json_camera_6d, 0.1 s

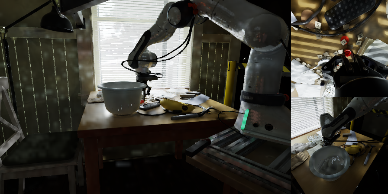R -26 18 1267, -1 98 22, -93 7 -35, 29. Camera 322, 1 -98 -22
{"arm": {"position": [-0.026, 0.018, 1.267], "rotation": [0.360, 0.204, -0.910, -0.933, 0.072, -0.353], "gripper": 0.029}}

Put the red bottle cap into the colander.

{"arm": {"position": [-0.027, -0.026, 1.254], "rotation": [0.363, 0.206, -0.909, -0.932, 0.074, -0.355], "gripper": 0.000}}
